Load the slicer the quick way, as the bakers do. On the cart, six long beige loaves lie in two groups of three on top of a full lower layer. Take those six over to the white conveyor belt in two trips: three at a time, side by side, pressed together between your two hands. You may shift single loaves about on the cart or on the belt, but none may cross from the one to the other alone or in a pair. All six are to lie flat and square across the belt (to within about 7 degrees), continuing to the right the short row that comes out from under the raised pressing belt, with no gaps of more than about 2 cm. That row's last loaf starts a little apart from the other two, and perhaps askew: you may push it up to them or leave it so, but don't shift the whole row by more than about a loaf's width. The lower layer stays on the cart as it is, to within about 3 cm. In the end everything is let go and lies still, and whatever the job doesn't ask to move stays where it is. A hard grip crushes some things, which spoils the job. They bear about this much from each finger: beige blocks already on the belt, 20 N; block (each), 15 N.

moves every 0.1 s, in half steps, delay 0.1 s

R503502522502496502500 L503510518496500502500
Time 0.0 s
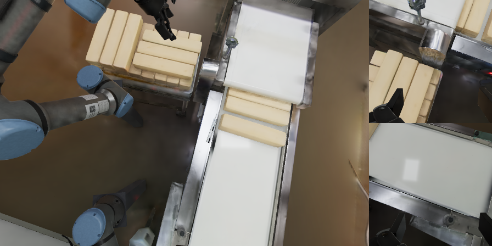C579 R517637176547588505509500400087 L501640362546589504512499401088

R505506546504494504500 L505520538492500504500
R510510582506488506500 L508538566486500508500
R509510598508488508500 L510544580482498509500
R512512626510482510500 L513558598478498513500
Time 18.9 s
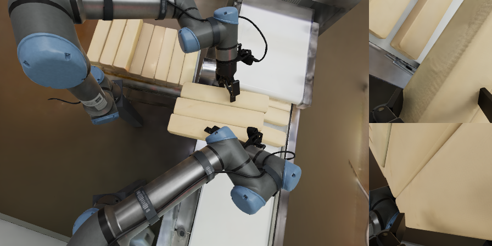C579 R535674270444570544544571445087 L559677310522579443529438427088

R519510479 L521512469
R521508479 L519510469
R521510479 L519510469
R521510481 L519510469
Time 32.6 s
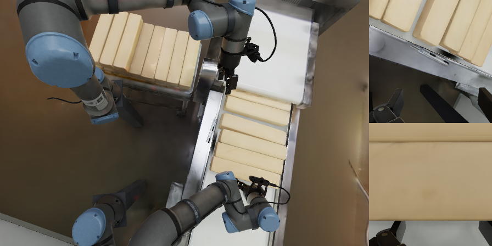C579 R595739221509594533596500474087 L552673322505589455516455412088

R509502542 L396488627512510504500
R509502536 L396490629512512506500
R505500520 L396494629512512506500
R502500510 L396496629512512506500
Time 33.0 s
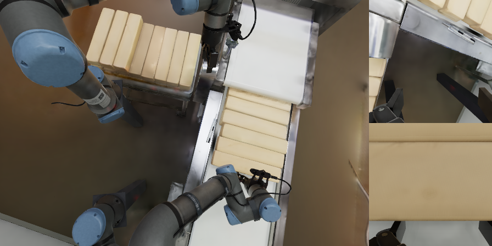C579 R596739227509594533596500474087 L536671342500592460512461409088

R496486490 L394500627512512506500
R493474478 L392504627512512506500
R493448474 L388508623512512504500
R493432478 L386508619512512502500
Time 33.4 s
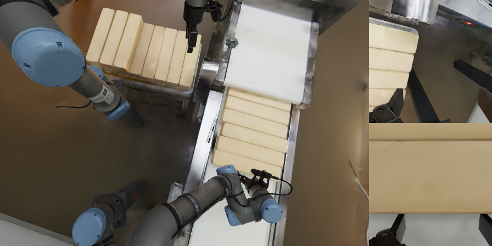C579 R596736226509594533596500474087 L514671368493595469505469405088

R490416492 L381510612512512500500
R488410498 L377512608512512498500
R476410511 L373516602510512496500
R463410517 L371518596510512494500
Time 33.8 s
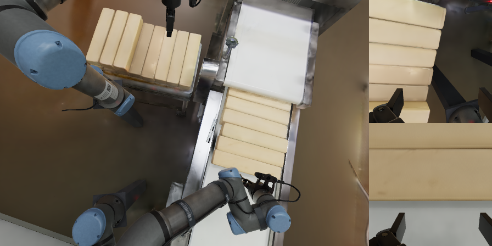C579 R594724224509594533596500474087 L495673386490596475499475403088

R449416526 L367522590510510490500
R443420528 L365522586510508488500
R441430530 L364524578508508488500
R441436528 L364526574508508488500
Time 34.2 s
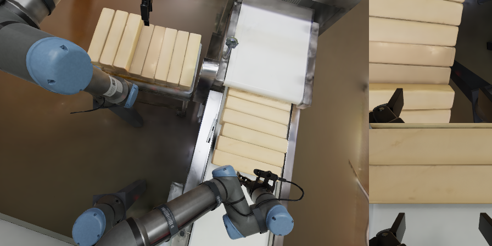C579 R587709229509594533596500474087 L472677402494598482492481402088

R453454523 L360528564508508486500
R461464519 L360530562508508484500
R482482509 L360530554507508482500
R490492504 L362532552505506482500
